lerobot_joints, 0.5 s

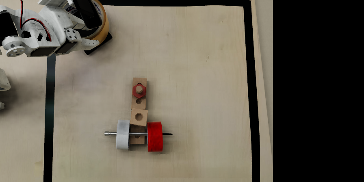R joints -25 -30 48 35 -88, 201 89 75, 55 25 -80, -42 91 0, 24. Camera 286 -73 549, -1 14 -99, 100 1 -1
{"j1.pos": -25.4, "j2.pos": -29.6, "j3.pos": 48.2, "j4.pos": 35.0, "j5.pos": -87.9, "grip.pos": 21}

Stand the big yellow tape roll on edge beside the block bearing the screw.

{"j1.pos": -23.6, "j2.pos": -25.0, "j3.pos": 56.0, "j4.pos": 23.8, "j5.pos": -88.8, "grip.pos": 14}
